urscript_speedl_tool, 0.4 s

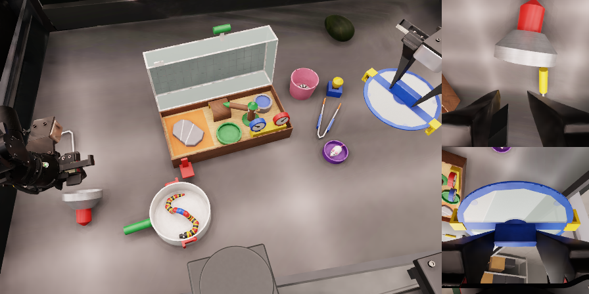R 314 439 347, -44 84 -32, 62 3 -79, 46. L -302 611 269, 13 94 33, -97 18 -13, 32. Camera 713, 0 88 48, 100 0 0

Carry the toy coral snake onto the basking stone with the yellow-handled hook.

speedl(in_tool([0.002, 0.000, 0.001, 0.00, 0.02, 0.00]), a=5) # right
rq_move(254) # right
speedl(in_tool([-0.030, 0.043, 0.062, -0.23, -0.04, -0.06]), a=5) # left
rq_move(162) # left
